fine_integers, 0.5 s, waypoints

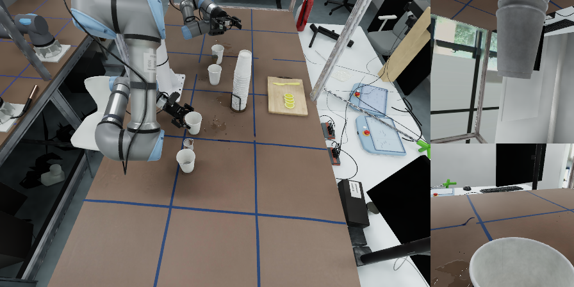R 252 -360 86, 85 -36 -38, -38 -92 0, 81. L 429 -37 442, 56 -83 3, 82 55 -13, 88. Camera 409 -1123 1010, -3 57 -82, 100 7 2
25207,-35984,8568,23937,-4768,16079,8068,42933,-3722,44240,6651,14689,-8690,8760

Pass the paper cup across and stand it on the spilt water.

25359,-35926,7491,23925,-4766,16089,8136,42935,-3737,44232,6643,14675,-8704,8746
